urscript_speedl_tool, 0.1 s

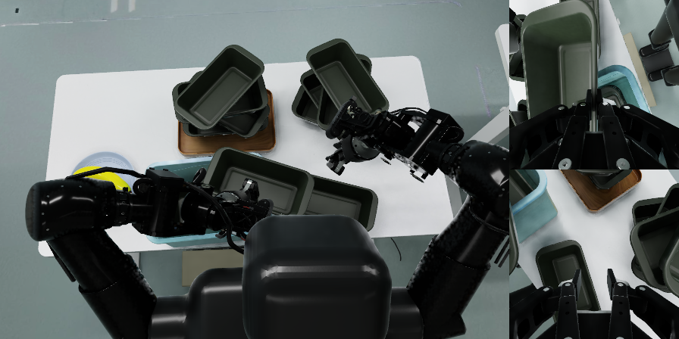R 188 997 390, -26 94 22, 54 -5 84, 38. L -10 979 250, 33 90 27, -30 37 -88, 8. Camera 1227, -1 94 33, 100 1 0

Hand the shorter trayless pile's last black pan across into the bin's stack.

speedl(in_tool([-0.168, -0.012, 0.228, 0.47, 0.00, -0.60]), a=5) # right
rq_move(144) # right
speedl(in_tool([-0.220, 0.036, -0.114, -0.42, -0.32, -1.02]), a=5) # left
rq_move(255) # left
